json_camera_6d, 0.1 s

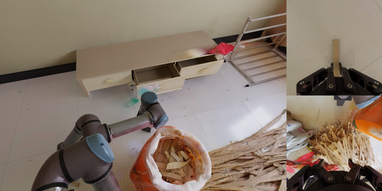R 151 626 307, 47 63 61, 27 -77 58, 88. L -610 684 1149, 0 59 81, 34 -76 55, 23. Camera 1349, 0 -59 -81
{"right": {"position": [0.151, 0.626, 0.307], "rotation": [-0.838, 0.108, 0.535, 0.272, -0.768, 0.581], "gripper": 0.088}, "left": {"position": [-0.610, 0.684, 1.149], "rotation": [-0.940, -0.274, 0.205, 0.342, -0.759, 0.555], "gripper": 0.023}}

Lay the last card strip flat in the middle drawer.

{"right": {"position": [0.151, 0.626, 0.307], "rotation": [-0.838, 0.108, 0.535, 0.272, -0.768, 0.581], "gripper": 0.088}, "left": {"position": [-0.604, 0.609, 1.127], "rotation": [-0.954, -0.245, 0.176, 0.301, -0.771, 0.561], "gripper": 0.000}}
